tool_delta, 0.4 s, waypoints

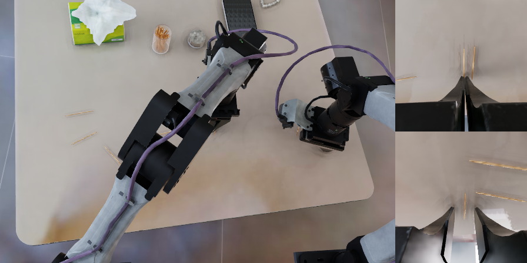R 467 846 317, 1 100 -3, 20 2 98, 27. L 188 842 340, 0 100 -1, 100 0 5, 1. Camera 859, 17 92 35, 98 -18 0

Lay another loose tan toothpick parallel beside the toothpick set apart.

R497502502498501500501 L496503497500500498499
